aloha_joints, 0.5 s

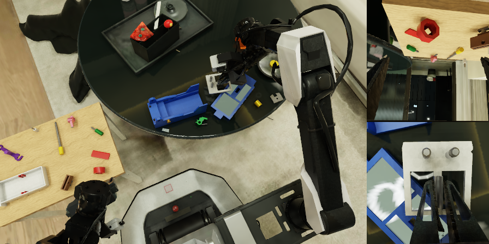R joints -7 150 -116 50 28 -82, 473 -315 63, 12 46 -88, 97 -25 1, 9. L joints -40 114 -25 -31 25 140, 290 182 88, 62 4 -78, -12 99 -5, 98. Camera 157 -33 742, 31 -13 -94, -39 -92 0
[-0.700, 1.997, -0.437, -0.547, 0.440, 2.447, 0.97, -0.129, 2.622, -2.020, 0.880, 0.493, -1.430, 0.09]

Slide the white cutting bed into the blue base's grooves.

[-0.700, 1.997, -0.437, -0.547, 0.440, 2.447, 0.99, -0.095, 2.581, -1.838, 0.826, 0.521, -1.596, 0.00]
